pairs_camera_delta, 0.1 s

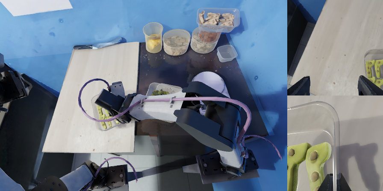R -119 34 695, -28 -10 95, 94 -23 25, 3. L -364 -20 443, -10 -9 99, 93 -35 7, 46. Camera 703, -11 -44 -89

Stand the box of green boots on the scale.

R: position x=+33 y=-22 z=-19 rotation rx=+2.1 ry=+0.0 rz=+4.0 grip=-3 | L: position x=+0 y=+0 z=+0 grip=-1
